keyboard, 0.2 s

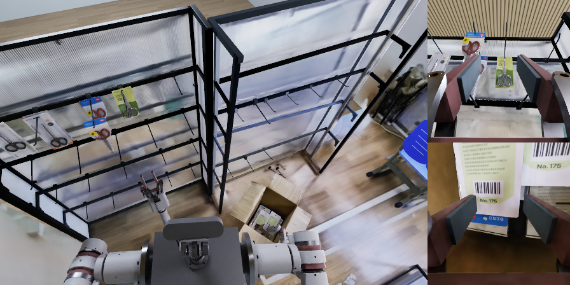R 348 1834 466, -20 96 19, 78 27 -56, 56. L -301 1001 501, -24 -84 49, 92 -3 40, 44. Camera 1995, 1 82 57, 100 -1 0

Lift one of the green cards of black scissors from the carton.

R> a1 s1 z2 L> z2
